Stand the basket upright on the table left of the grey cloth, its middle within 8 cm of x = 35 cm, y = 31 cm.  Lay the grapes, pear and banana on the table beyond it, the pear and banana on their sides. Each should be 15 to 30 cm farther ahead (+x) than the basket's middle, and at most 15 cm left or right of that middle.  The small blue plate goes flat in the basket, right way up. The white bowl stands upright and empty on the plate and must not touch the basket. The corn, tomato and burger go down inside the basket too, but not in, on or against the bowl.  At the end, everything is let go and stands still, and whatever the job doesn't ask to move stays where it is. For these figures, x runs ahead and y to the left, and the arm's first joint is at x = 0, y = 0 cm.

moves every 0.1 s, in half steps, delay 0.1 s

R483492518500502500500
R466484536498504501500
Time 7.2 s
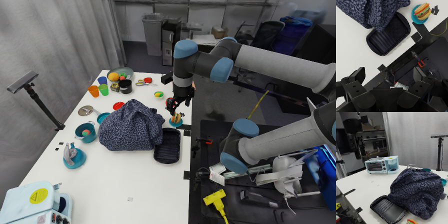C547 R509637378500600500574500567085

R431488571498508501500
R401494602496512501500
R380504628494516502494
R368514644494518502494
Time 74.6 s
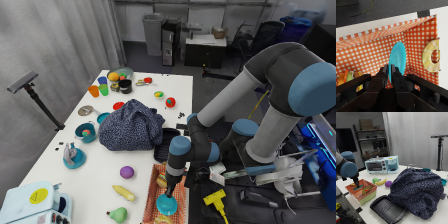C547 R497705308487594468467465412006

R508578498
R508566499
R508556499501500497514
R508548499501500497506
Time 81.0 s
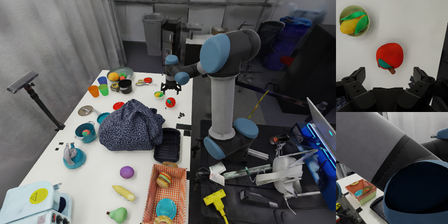C547 R501699478500599510600500499084

R499606517
R499610515
R498610513
R499594511
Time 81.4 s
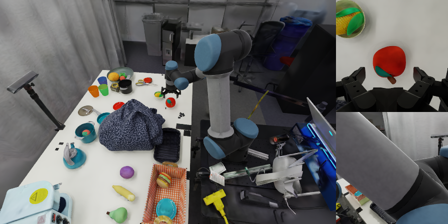C547 R501710480500599510600500500084

R501578508
R500552506
R499532503
R499516503
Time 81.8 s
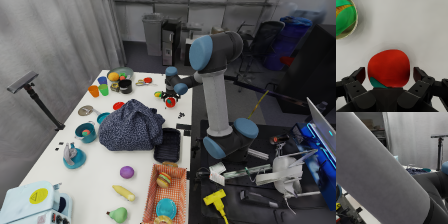C547 R501720481500599510600500500084

R500508500
R500502500500500500460
R500500500500500500460
R500498500500500500460
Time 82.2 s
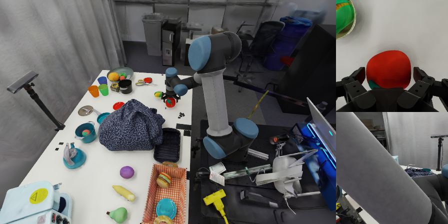C547 R501721481500599510600500500084

hold
R500498500500500500460
R500498500500500500460
R500498500500500500460
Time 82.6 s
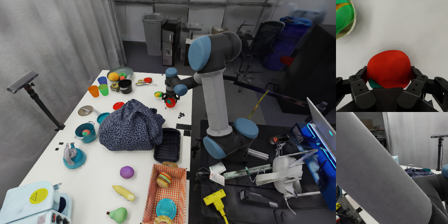C547 R501721481500599510600500500069

R500498500500500500460
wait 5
R499468496
R499440492
R501398466500494500490
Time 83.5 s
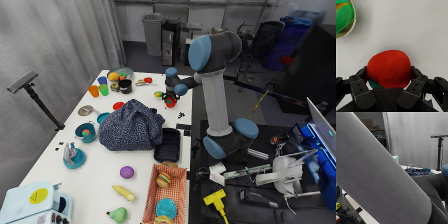C547 R501720481500599510600500500069

R503364440500490500490
R509356400500484500490
R513358365500478500490
R517378334500470500490
